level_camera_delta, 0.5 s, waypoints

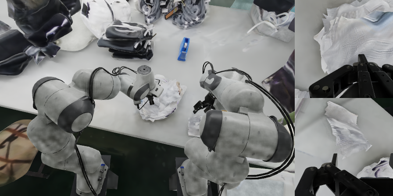R 336 944 443, -33 92 -23, -89 -38 -24, 88. L 36 971 537, 13 99 3, -19 -1 98, 0. Camera 1104, 1 87 50, 100 -1 0

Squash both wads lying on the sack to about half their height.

R499534494500499500500 L493487500499499502500
